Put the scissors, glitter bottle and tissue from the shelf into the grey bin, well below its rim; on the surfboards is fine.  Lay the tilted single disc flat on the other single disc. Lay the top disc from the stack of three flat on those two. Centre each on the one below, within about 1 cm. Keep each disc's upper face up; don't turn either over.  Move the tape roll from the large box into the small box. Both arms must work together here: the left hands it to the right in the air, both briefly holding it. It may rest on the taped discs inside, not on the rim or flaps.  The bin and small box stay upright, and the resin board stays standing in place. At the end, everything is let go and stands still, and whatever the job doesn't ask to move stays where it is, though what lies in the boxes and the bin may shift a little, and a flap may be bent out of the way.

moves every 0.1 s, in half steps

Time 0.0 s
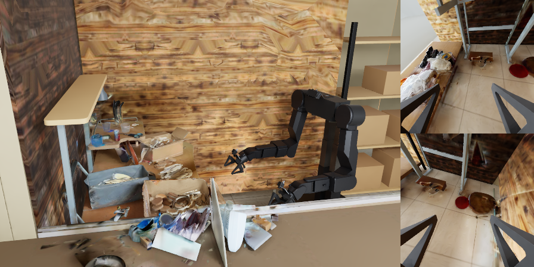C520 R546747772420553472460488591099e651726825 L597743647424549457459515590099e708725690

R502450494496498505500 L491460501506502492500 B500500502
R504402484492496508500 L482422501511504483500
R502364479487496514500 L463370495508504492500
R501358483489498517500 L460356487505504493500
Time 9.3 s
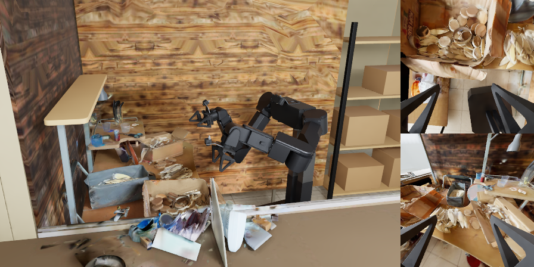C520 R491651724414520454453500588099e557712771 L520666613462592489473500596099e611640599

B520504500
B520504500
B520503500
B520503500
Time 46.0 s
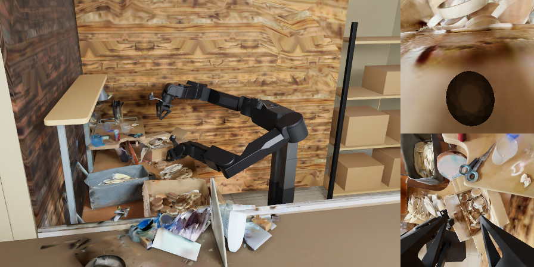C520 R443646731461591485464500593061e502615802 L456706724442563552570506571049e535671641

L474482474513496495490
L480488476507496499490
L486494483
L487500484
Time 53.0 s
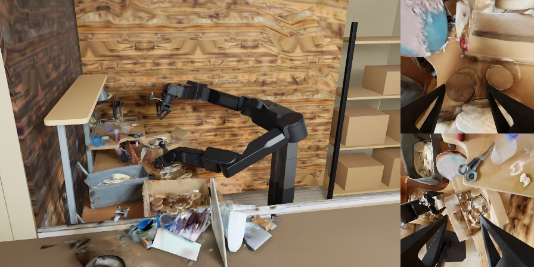C520 R443646732461591485464500593061e502615802 L445706702443563552568501574076e535665632

L505484535503506503500
L505484535503506503500
L505484535503506503500
L505484535503506503500
L505484535503506503500
L505484535503506503500
L505484535503506503500
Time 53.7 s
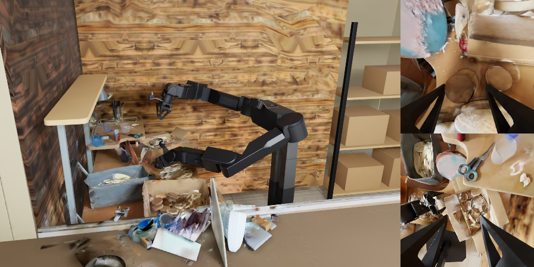C520 R443646732461591485464500593061e502615802 L445705703443563553568501573076e535665632

L505486528
L502490516
L501494507
L502496505
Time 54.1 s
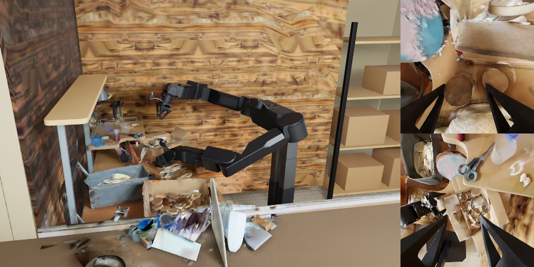C520 R443646732461591485464500593061e502615802 L445705705443562554569500573076e535665633

L500494504
L501494507
L500494504
L502496505
L502494505
L502494505
L502494505
L502494505
L502494505
L501494507
L502494505
L497494501500502500491
L493494497500502500491
L487492495502500501495
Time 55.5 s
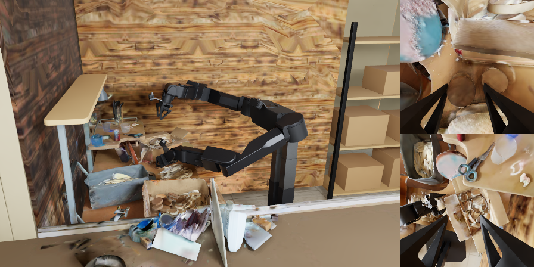C520 R443646732461591485464500593061e502615802 L445705705444562554570500572067e534665634

L482488490
L484488491
L486490492
L491490496
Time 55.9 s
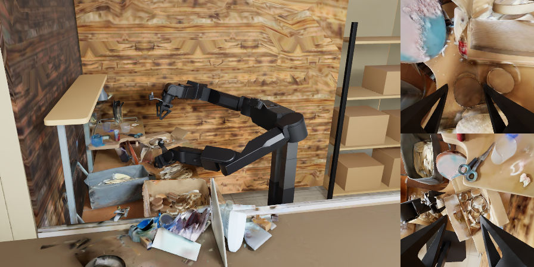C520 R443646732461591485464500593061e502615802 L443705703443562554570501572067e534664634

L494490500
L495490502
L497488503
L497488503
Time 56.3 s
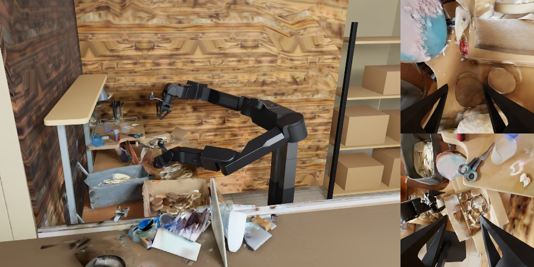C520 R443646732461591485464500593061e502615802 L443705703443562554569501572067e534664634

L497488503
L497488503
L497488503
L497488503
L497490503
L497492503
L499496502
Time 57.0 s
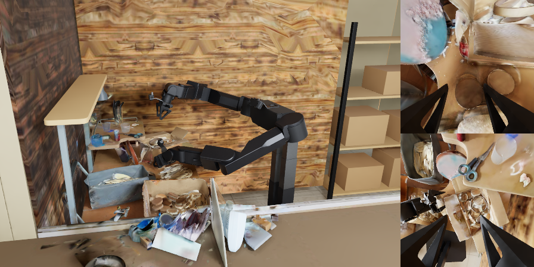C520 R443646732461591485464500593061e502615802 L443704704443562554570501572067e534663634

L498496499
hold
L500496500
L500496500
L500496500
L500496500
L500496500
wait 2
L499498497500500500460
L499498497500500500460
L498498499500500500460
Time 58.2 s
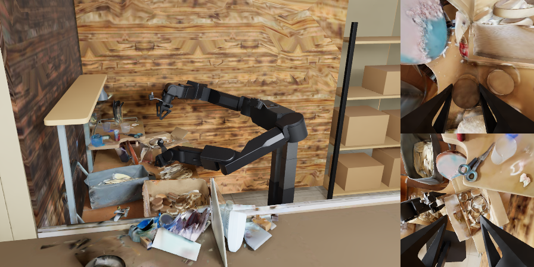C520 R443646732461591485464500593061e502615802 L443704704443562554570501572049e534663634

L498498499500500500460
L498498499500500500460
L498498499500500500460
hold
hold
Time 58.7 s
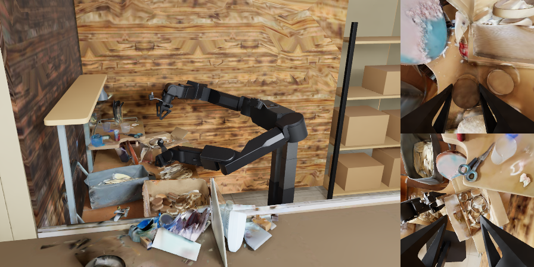C520 R443646732461591485464500593061e502615802 L443704704443562555570500572049e534663634

hold
hold
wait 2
L505486509
L510472517
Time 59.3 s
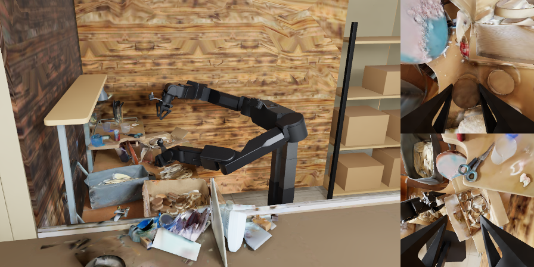C520 R443646732461591485464500593061e502615802 L443704704444563554569500572049e534663634

L521472537
L530482552
L537498561
L541508563
